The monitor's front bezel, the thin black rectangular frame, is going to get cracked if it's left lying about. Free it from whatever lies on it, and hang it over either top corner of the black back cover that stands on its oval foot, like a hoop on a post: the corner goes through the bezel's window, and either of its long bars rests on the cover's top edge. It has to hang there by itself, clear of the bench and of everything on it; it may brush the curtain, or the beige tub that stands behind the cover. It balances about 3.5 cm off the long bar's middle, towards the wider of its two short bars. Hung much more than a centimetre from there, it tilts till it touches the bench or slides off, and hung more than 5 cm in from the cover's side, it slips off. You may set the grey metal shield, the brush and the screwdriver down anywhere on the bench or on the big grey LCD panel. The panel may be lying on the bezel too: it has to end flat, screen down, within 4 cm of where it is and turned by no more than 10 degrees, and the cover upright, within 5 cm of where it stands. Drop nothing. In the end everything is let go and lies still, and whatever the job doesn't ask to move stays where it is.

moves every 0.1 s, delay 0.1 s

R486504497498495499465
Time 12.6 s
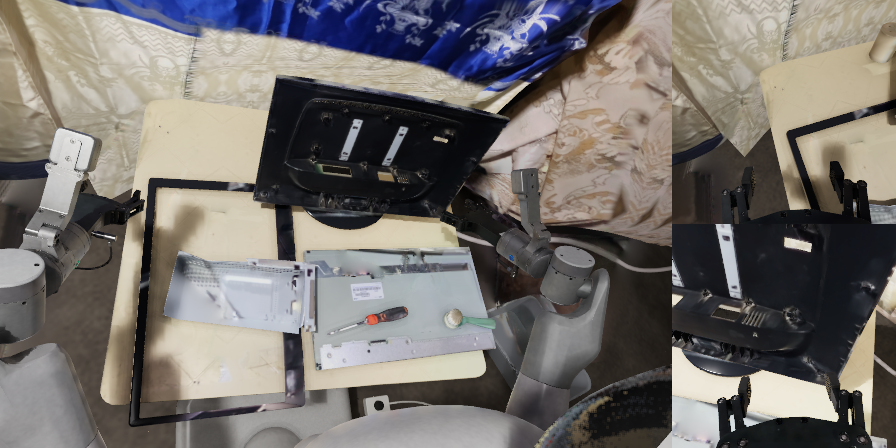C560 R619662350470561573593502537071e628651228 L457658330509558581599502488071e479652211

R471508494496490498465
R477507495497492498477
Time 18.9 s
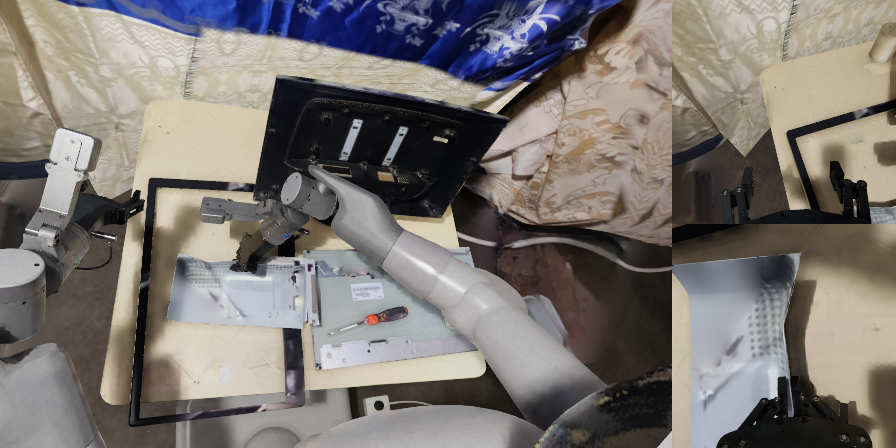C560 R511708319461589476495524597004e598625288 L457658330509558581599502488071e479652211

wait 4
R502484500
R504468500
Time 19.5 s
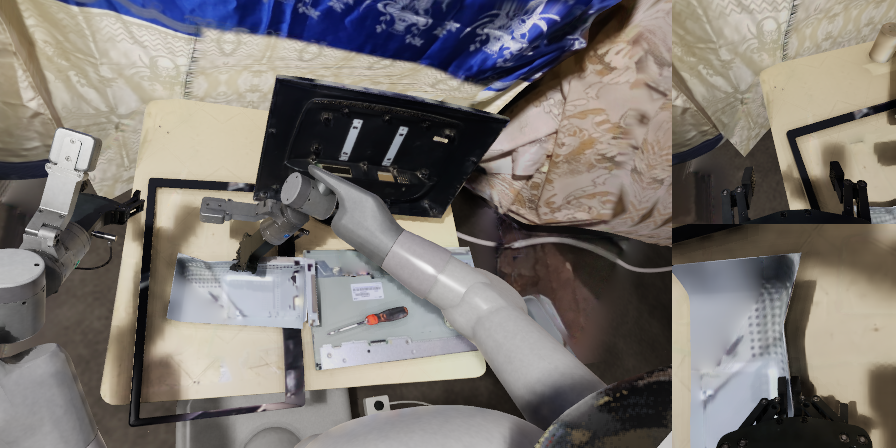C560 R511707319461589476495524597004e598625288 L457658330509558581599502488071e479652211

R520464505500499502496
R535468508500498503496
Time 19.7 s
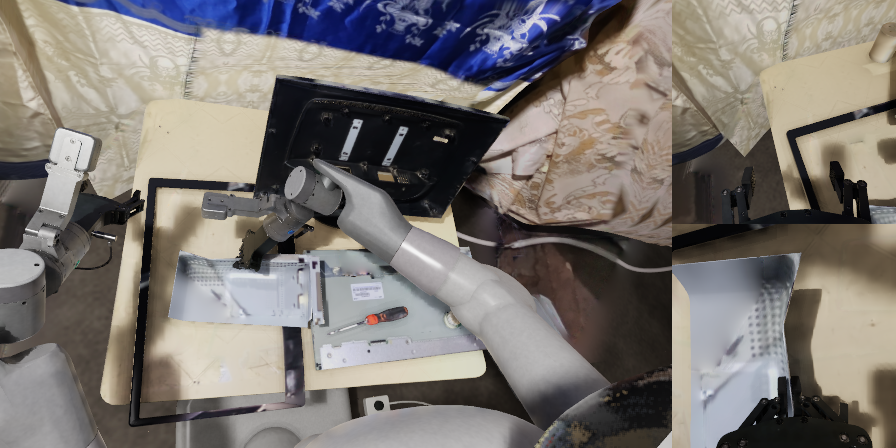C560 R513700318461589475494525597004e603624290 L457658330509558581599502488071e479652211

R542484510500498501496
R537493508
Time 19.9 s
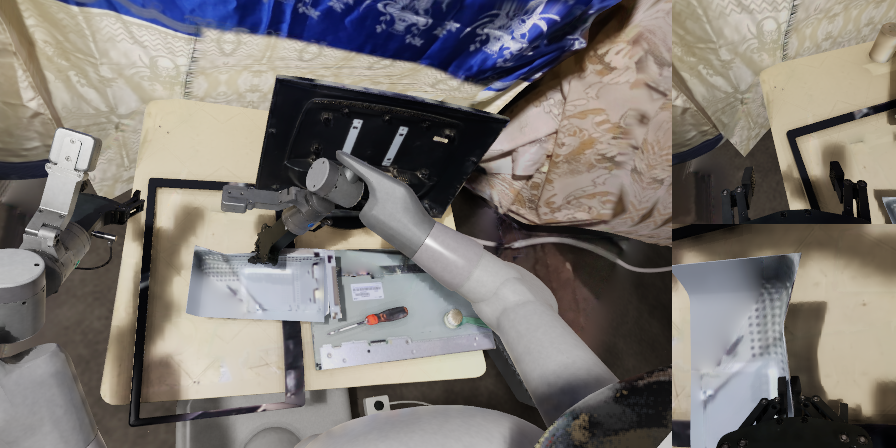C560 R521695321460588475492524597004e611622291 L457658330509558581599502488071e479652211

R536498507500498501496
R523498504
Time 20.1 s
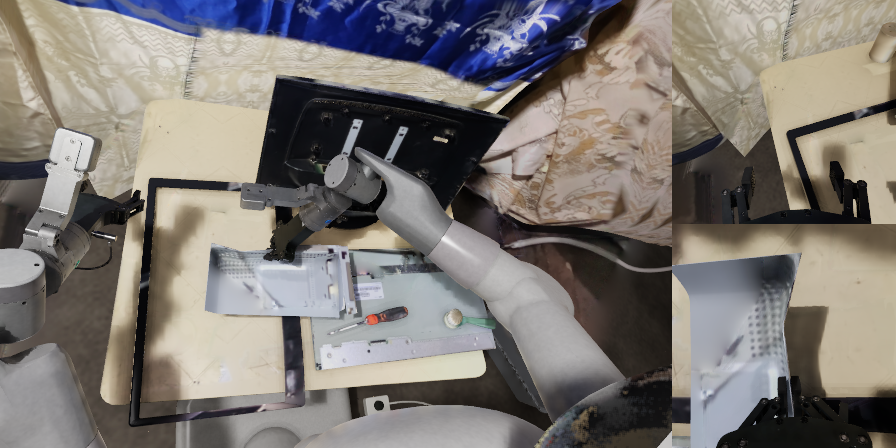C560 R528694322460588474491524597004e616621291 L457658330509558581599502488071e479652211

R523498504500499501496e519490501
R529498504500498502496e524488501
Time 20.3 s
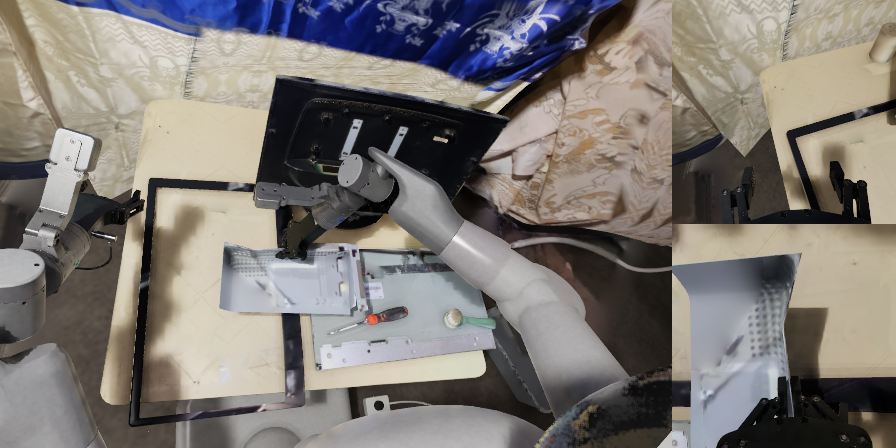C560 R533694323459587473488525596004e622619291 L457658330509558581599502488071e479652211

R540500510500499501496
R524499505
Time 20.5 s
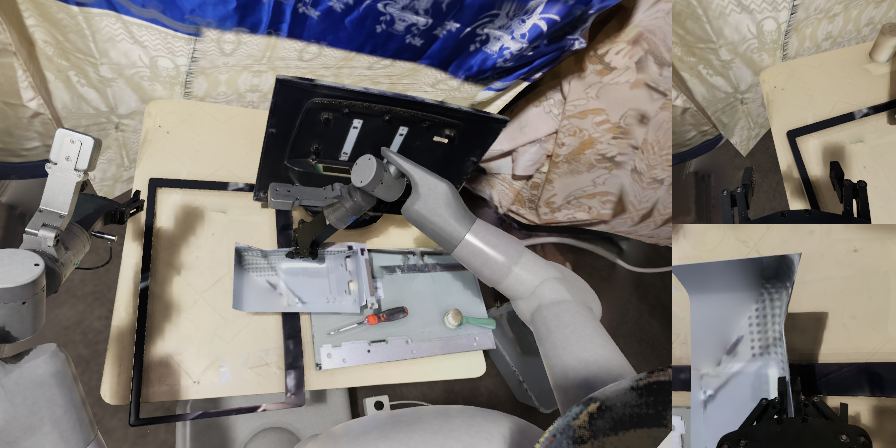C560 R539694325459587473488524596004e625618291 L457658330509558581599502488071e479652211

R522498504500499500496
R529498504500498501496
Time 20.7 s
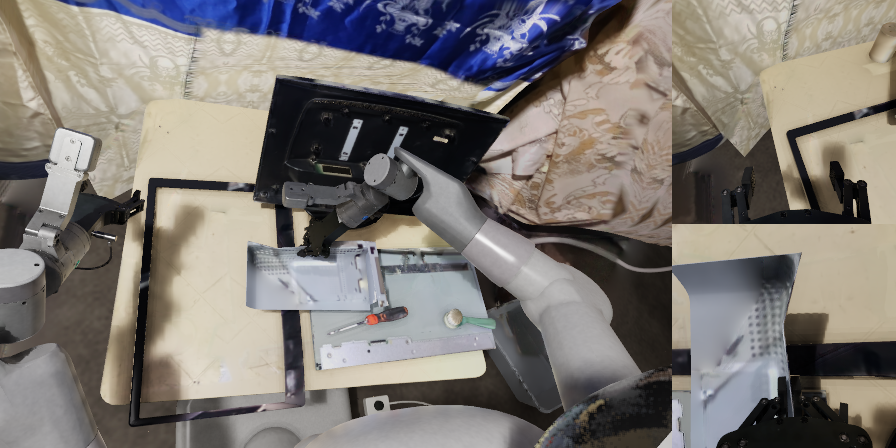C560 R544694326459587472487524596004e628617291 L457658330509558581599502488071e479652211

R538499508500499501496
R524499505e514487501
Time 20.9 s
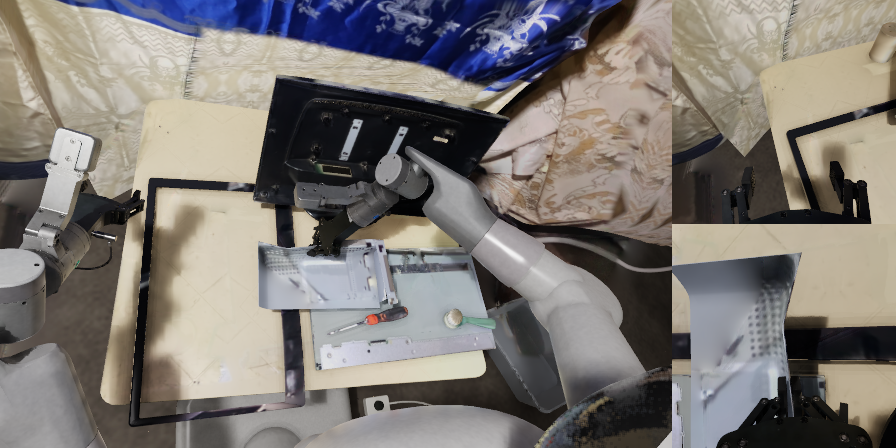C560 R550694327459587472485524596004e632615290 L457658330509558581599502488071e479652211

R523499505500499501496e513485502
R532498506
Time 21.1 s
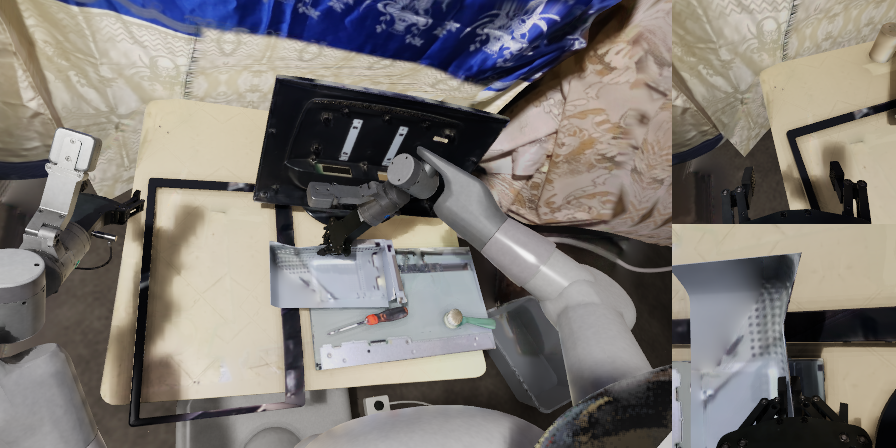C560 R555694328458586471484524596004e635613290 L457658330509558581599502488071e479652211

R540499508500499500496
R524499505
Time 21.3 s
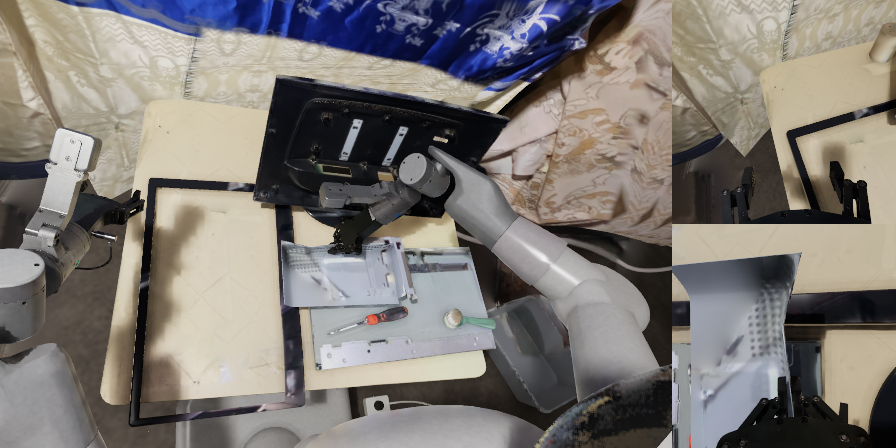C560 R562694329458586471482524595004e638611290 L457658330509558581599502488071e479652211

R523499506500499501496
R530498505
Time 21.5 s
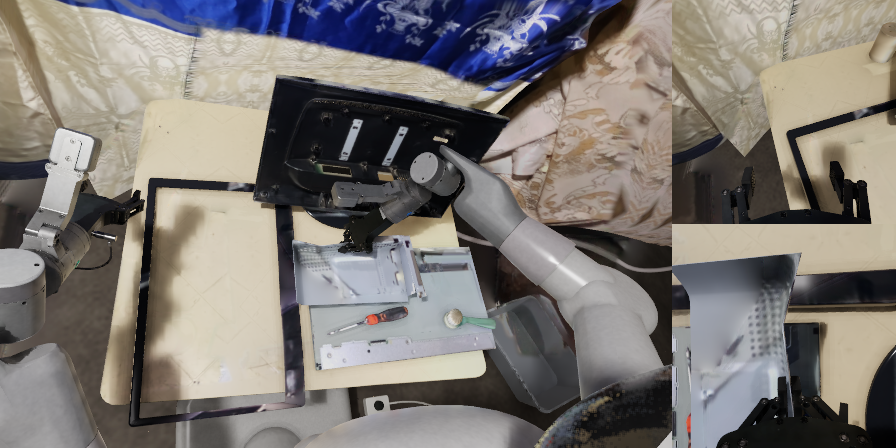C560 R566694330458586470481524595004e640610289 L457658330509558581599502488071e479652211

R536499507499500500496e511487499
R524499505499499501496e507486502
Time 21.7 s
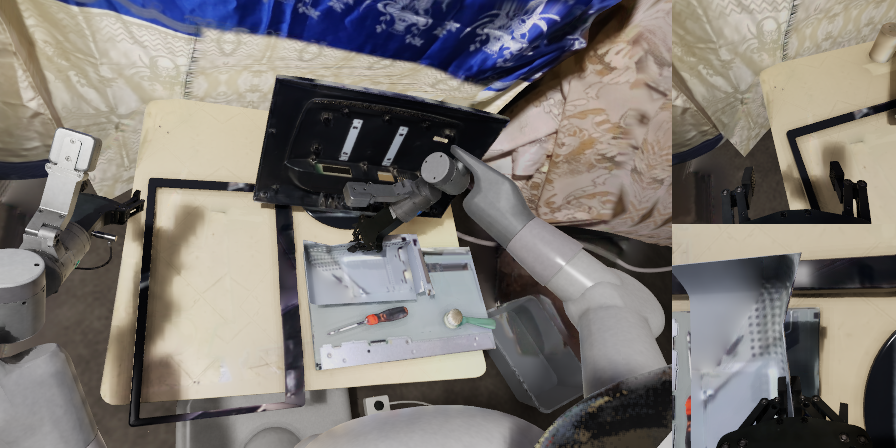C560 R573694332458585469480524595004e642609289 L457658330509558581599502488071e479652211

R519503505
R517506503
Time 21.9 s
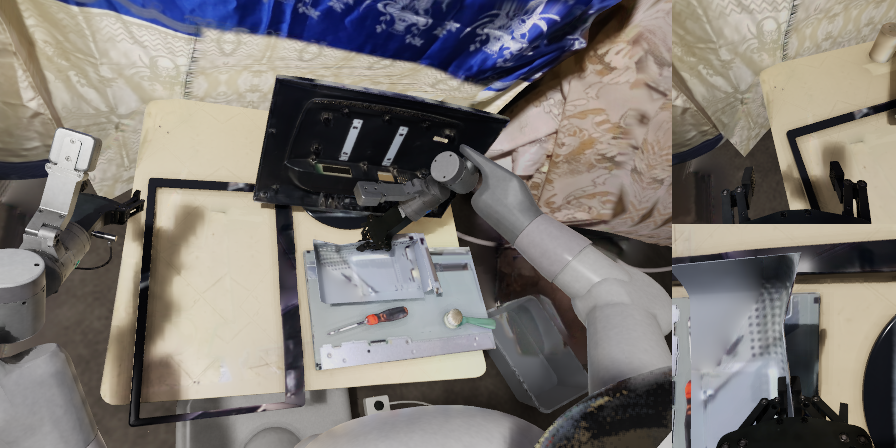C560 R577694333457585469478524595004e643607289 L457658330509558581599502488071e479652211

R516507502
R513507501
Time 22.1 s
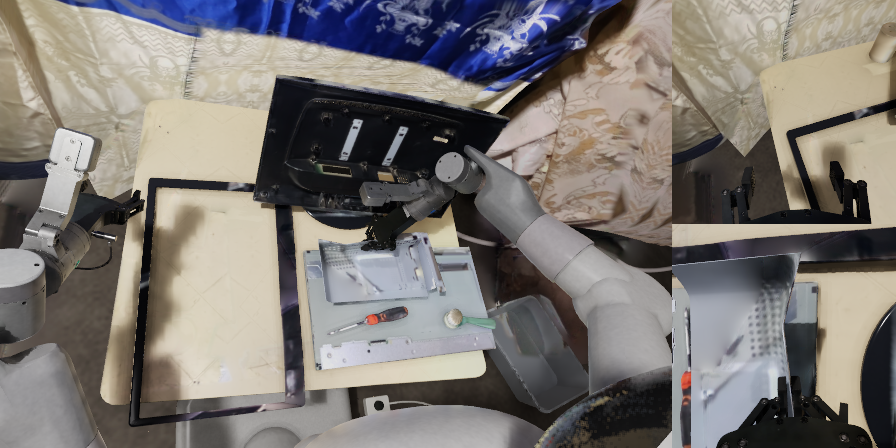C560 R580695334457585469478524595004e643607289 L457658330509558581599502488071e479652211

R510506500
R508504500e500492503
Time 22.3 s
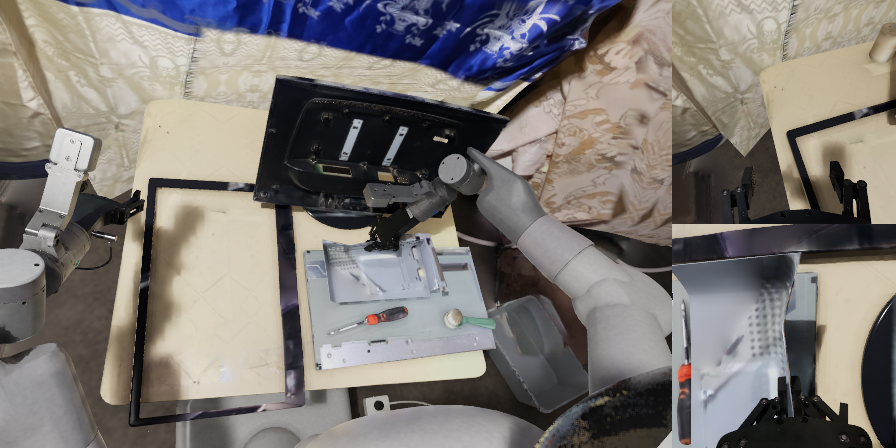C560 R582697334457585469478524595004e643607289 L457658330509558581599502488071e479652211

R507503500500499500496e500490504
R509502503
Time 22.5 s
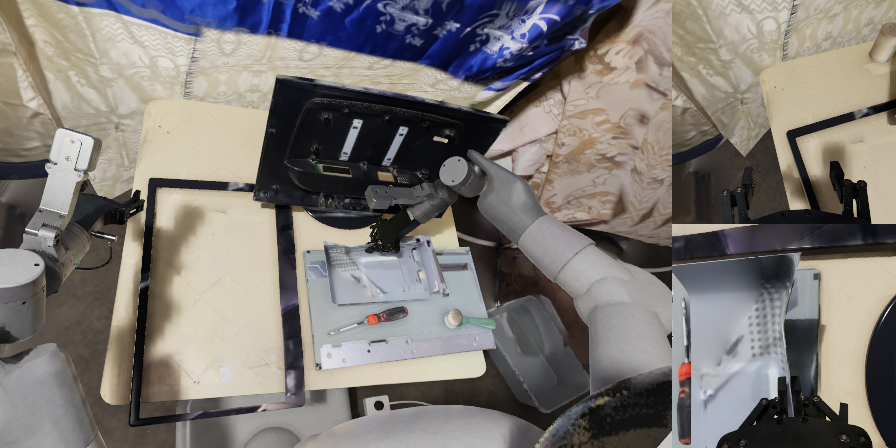C560 R584698334457585468478524595004e643606290 L457658330509558581599502488071e479652211

R505502502
R504502501
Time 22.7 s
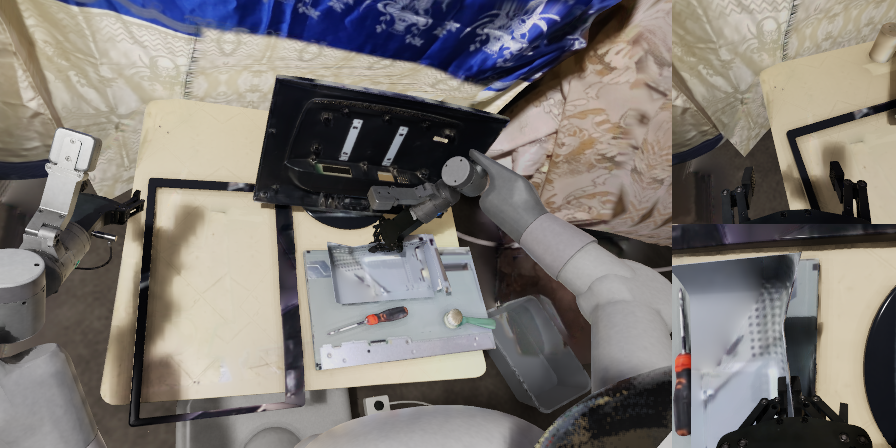C560 R585698335458585469478523595004e643605290 L457658330509558581599502488071e479652211

R503502499
R501501498
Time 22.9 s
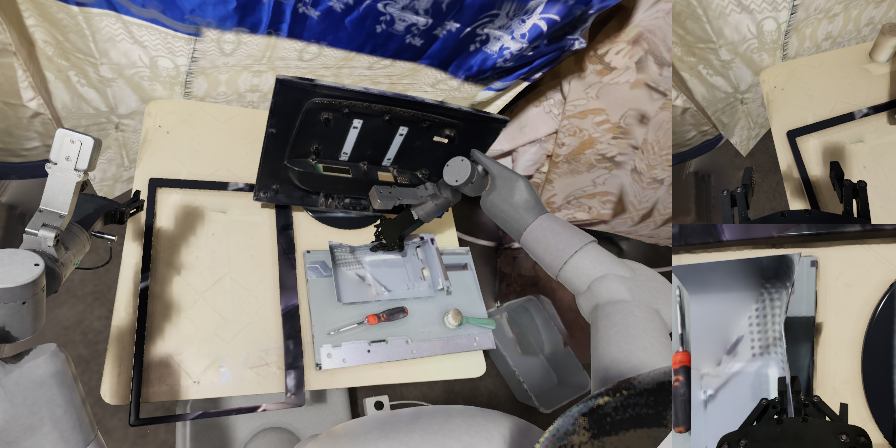C560 R586699335458585469478523595004e643605290 L457658330509558581599502488071e479652211

Re499495503
Re499495503
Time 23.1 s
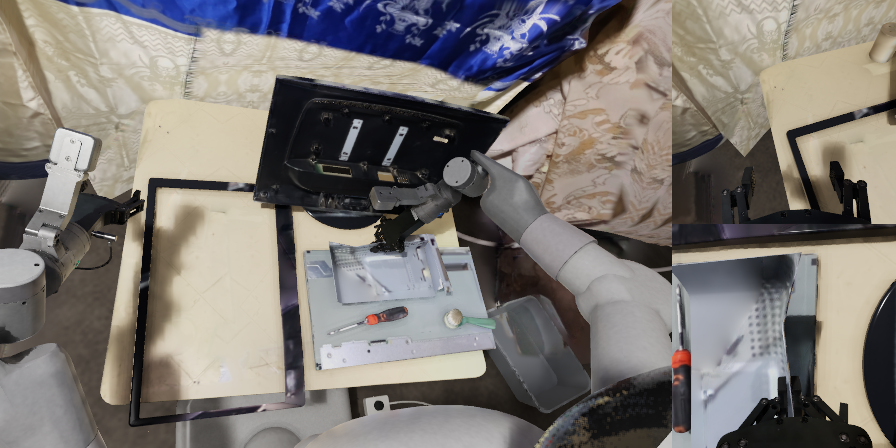C560 R586699335458585469478524595004e643605290 L457658330509558581599502488071e479652211

hold
hold
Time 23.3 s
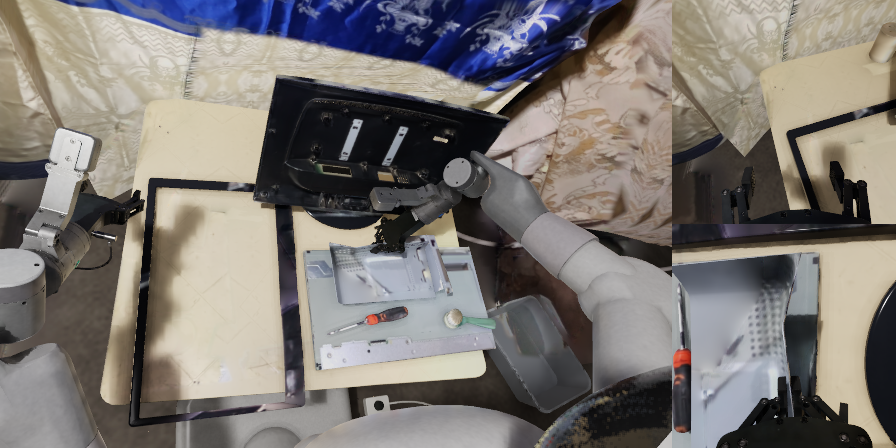C560 R587699335458585469478524595004e642604290 L457658330509558581599502488071e479652211

hold
hold
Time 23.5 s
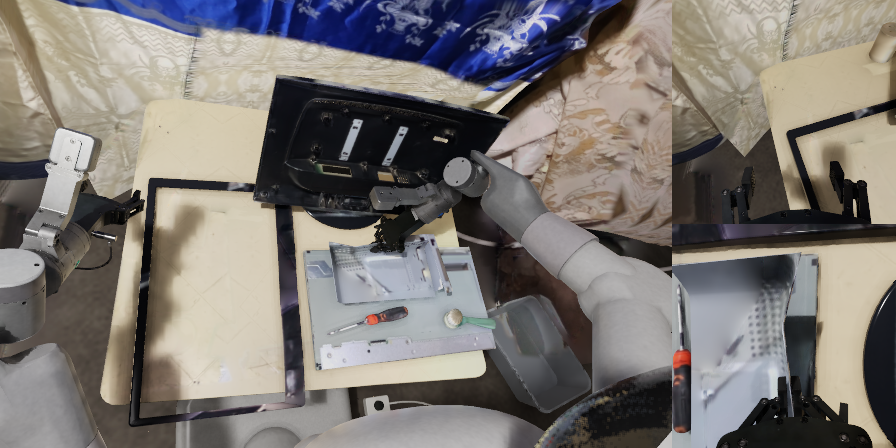C560 R586699335458585469478523595004e642604290 L457658330509558581599502488071e479652211

hold
hold
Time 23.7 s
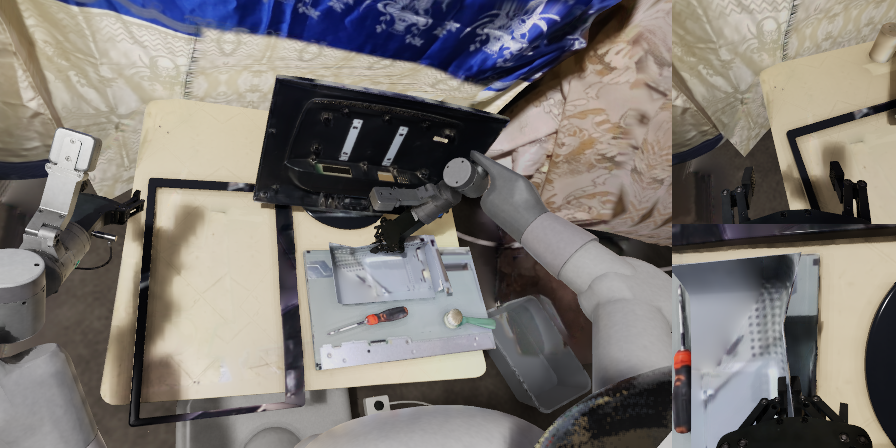C560 R586699334458585469478524595004e642604290 L457658330509558581599502488071e479652211

hold
hold
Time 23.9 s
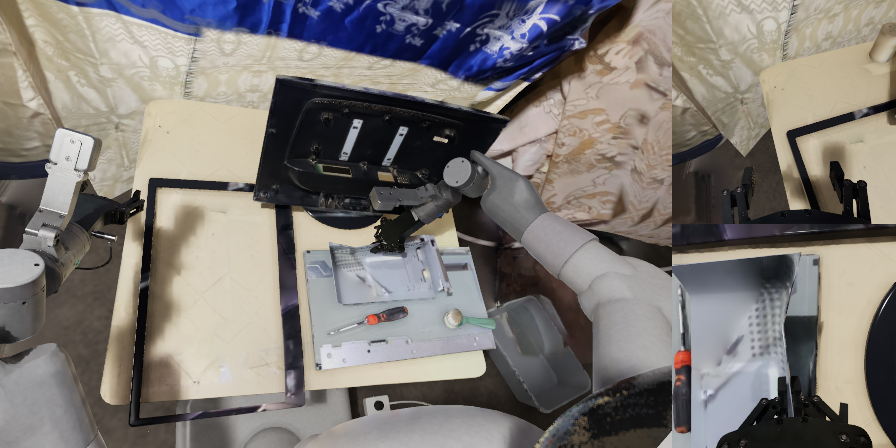C560 R586699334458585469478524595004e642604291 L457658330509558581599502488071e479652211

hold
R500505501
R500509501
R500511499
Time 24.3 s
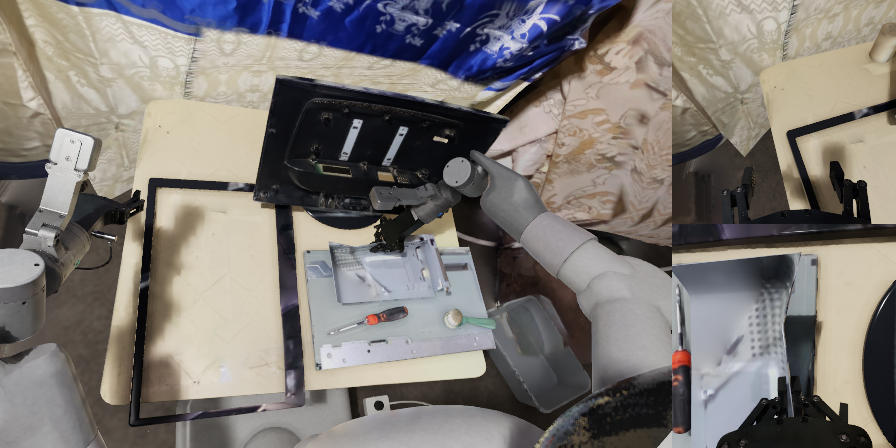C560 R586700335458585469478523595004e642604291 L457658330509558581599502488071e479652211

R501507499
R501505499
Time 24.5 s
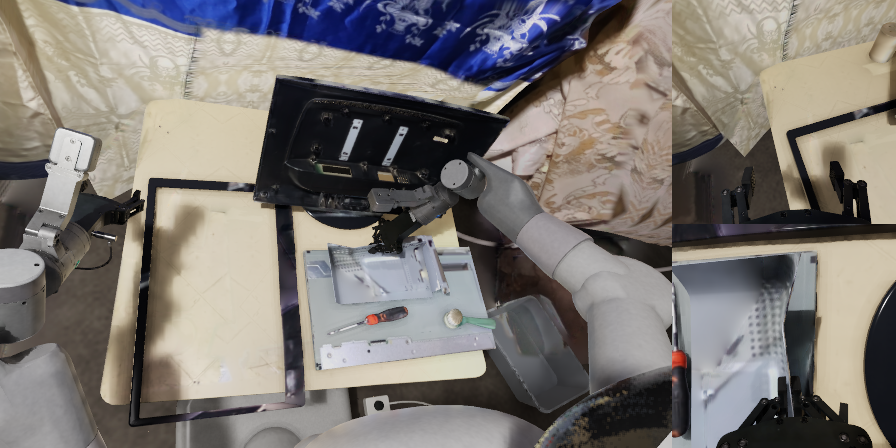C560 R586702335458585469478523595004e641605291 L457658330509558581599502488071e479652211

R500506499e495497504
R500508499e494497505
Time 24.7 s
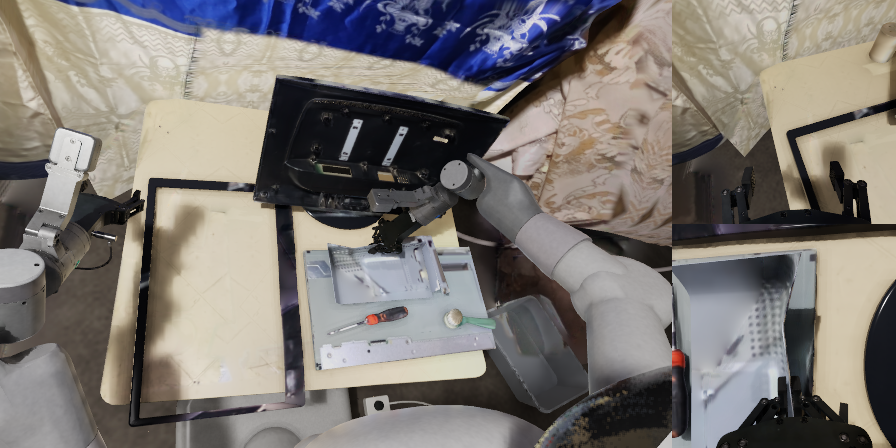C560 R586702335457585469478524595004e640605291 L457658330509558581599502488071e479652211

R502507501
R501506501
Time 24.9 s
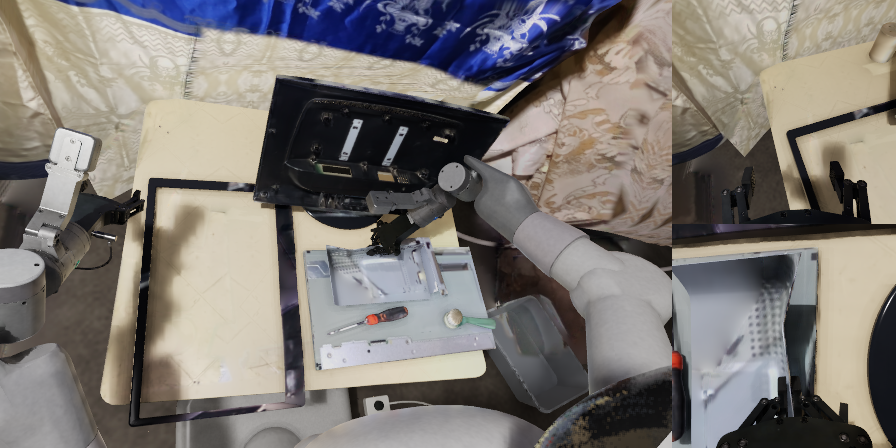C560 R586704335458585469478524595004e639605292 L457658330509558581599502488071e479652211

R500504500
R501503499
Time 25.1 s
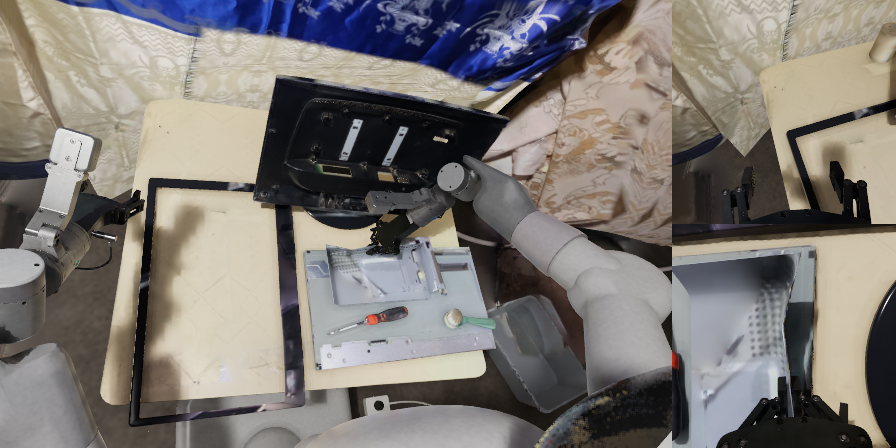C560 R586705335458585469478523595004e639605292 L457658330509558581599502488071e479652211

hold
hold
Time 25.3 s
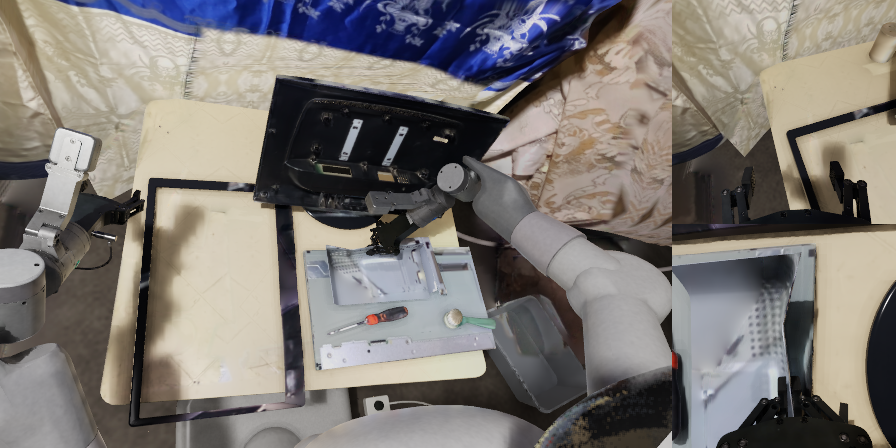C560 R586705335458585469478523595004e638605292 L457658330509558581599502488071e479652211

hold
R500501499500500500528
R500500499500500500528
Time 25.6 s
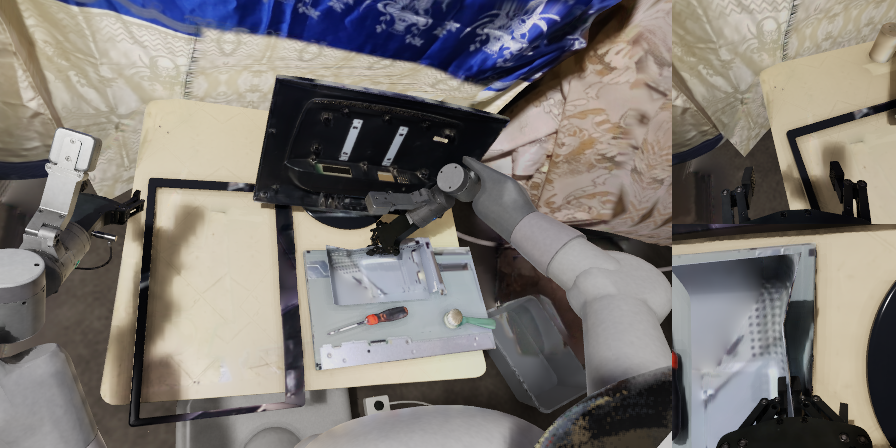C560 R586705335458585469478523595007e638605292 L457658330509558581599502488071e479652211

R500500499500500500522
R501501500500500500505
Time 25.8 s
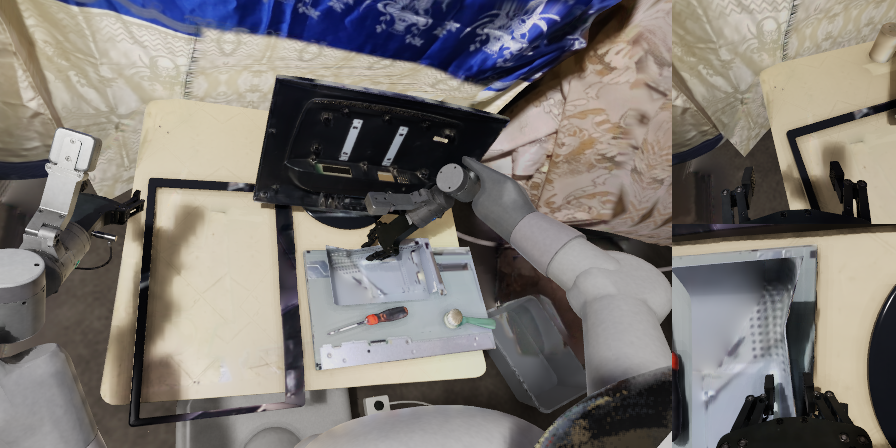C560 R586705335458585469477524594029e638605292 L457658330509558581599502488071e479652211

hold
hold
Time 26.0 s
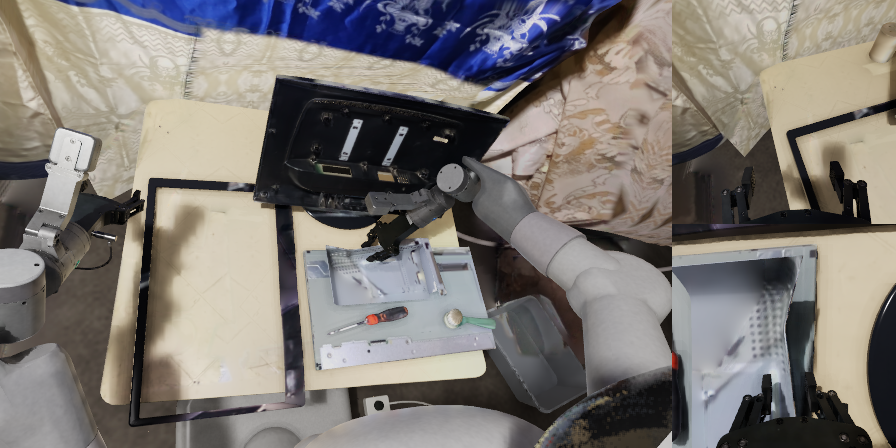C560 R586705335458585469477523595032e638605292 L457658330509558581599502488071e479652211

hold
R507487504
R513475508
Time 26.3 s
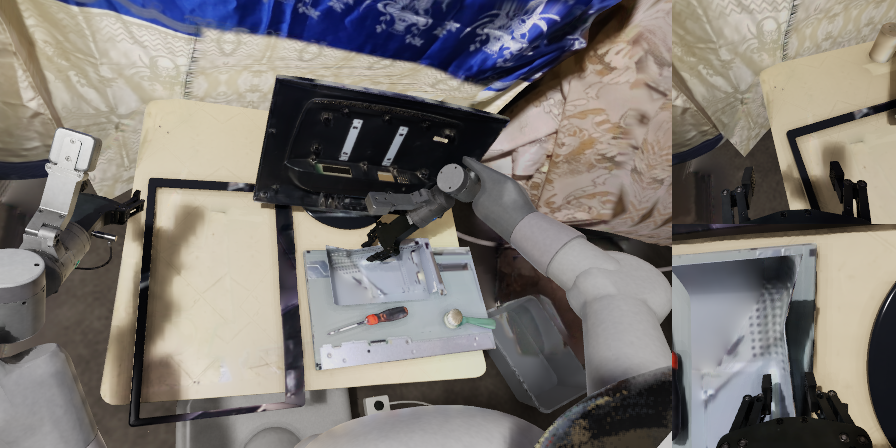C560 R587704335458585468477524594032e639605292 L457658330509558581599502488071e479652211

R522463507501504500500
R527458499500507500500
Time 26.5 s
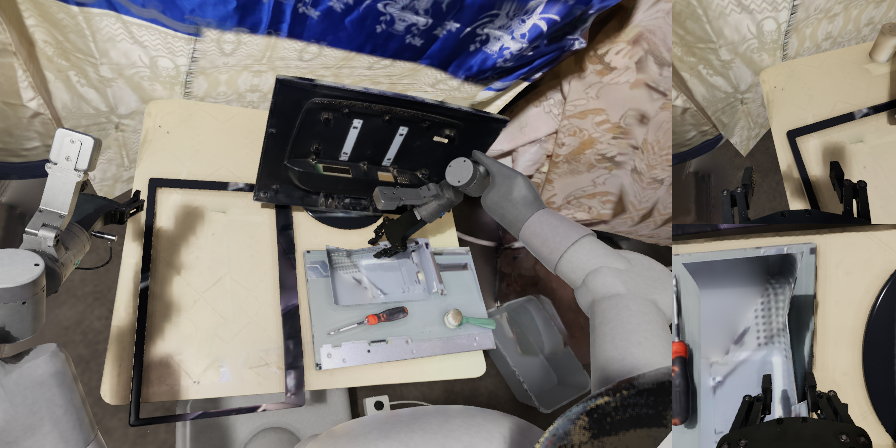C560 R590699336458585468478524595032e642602291 L457658330509558581599502488071e479652211

R532458489500510500500
R531460482501512501500
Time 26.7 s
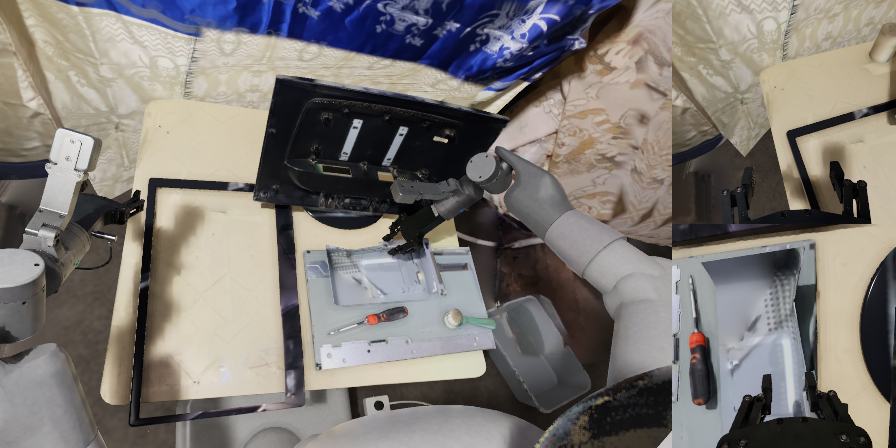C560 R596691335456585471484525596032e650597287 L457658330509558581599502488071e479652211

R531462479501513501500
R531462479501513500500
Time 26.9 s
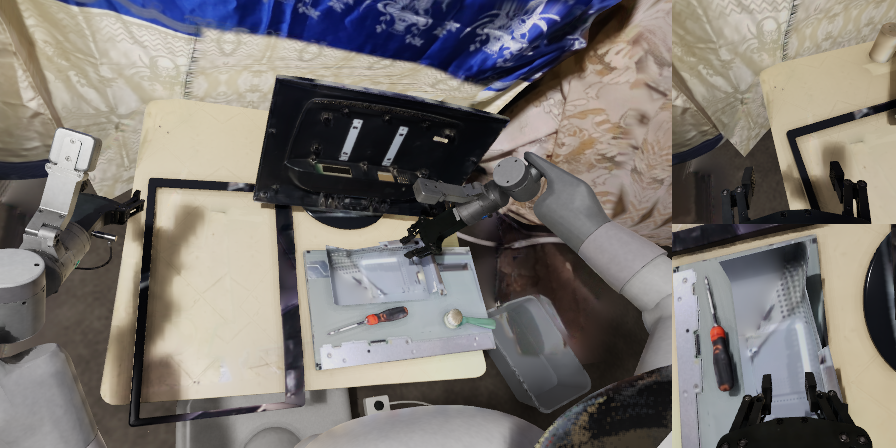C560 R604681330452585476495525597032e662590278 L457658330509558581599502488071e479652211

R518477488501507500500
R505491498
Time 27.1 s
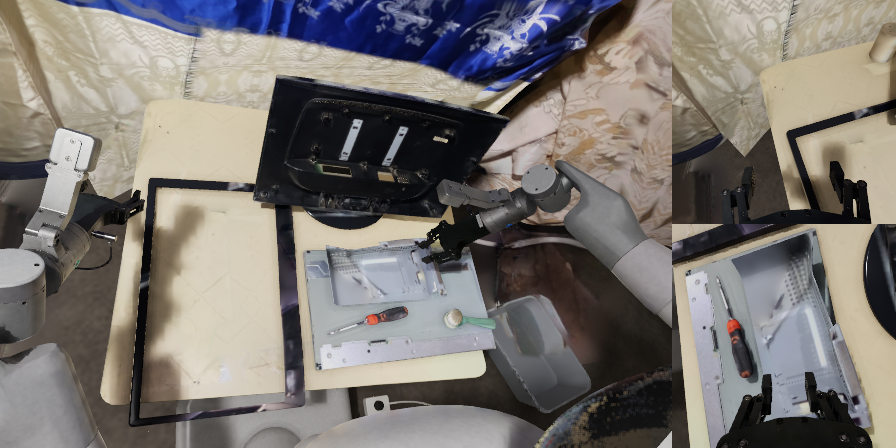C560 R608676327452585479501524597032e666588273 L457658330509558581599502488071e479652211

R498498501
hold
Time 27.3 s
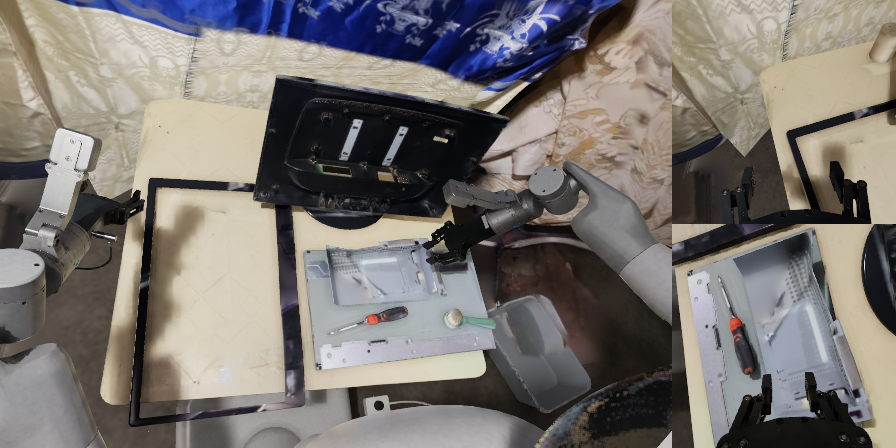C560 R609675327451585480502524597032e668587271 L457658330509558581599502488071e479652211

hold
L501500501e500500500
L504501503e500500500
L509501506501501501500e501500500
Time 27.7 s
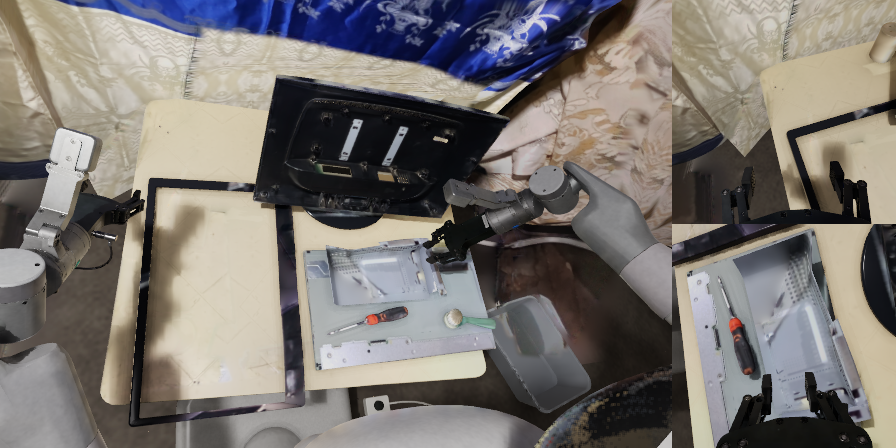C560 R609675327451585480502524597032e668587271 L458658330509558581599502488071e479652211

L513502509502502501500e501500501
L518502512503502501500e501500501
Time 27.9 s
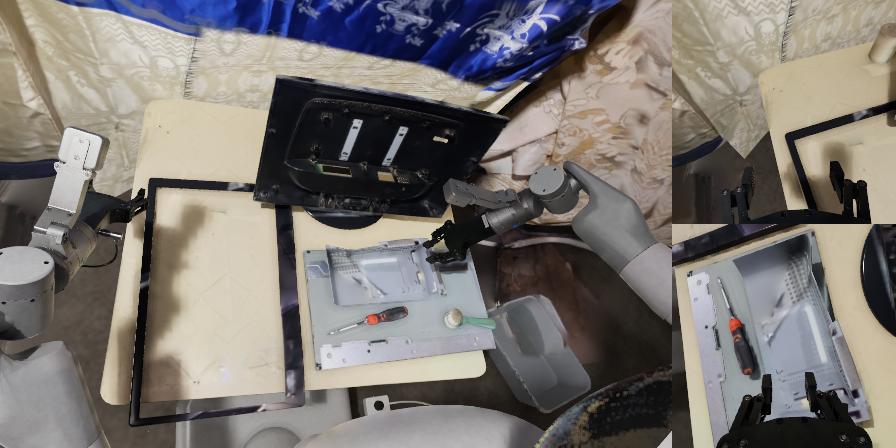C560 R609675327451585480502524597032e668587271 L459658332509557582599503487071e479652211

L522503514503501501500e502501501
L527504515503502501500e502501502
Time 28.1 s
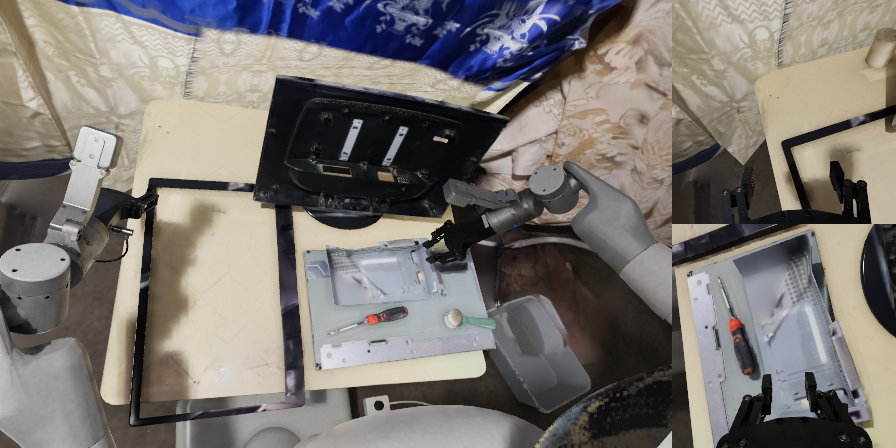C560 R609675327451585480502524597032e668587271 L463658334509555583599504487071e479652211

L532504516503502500500e502501502
L535504516504502500500e502501502
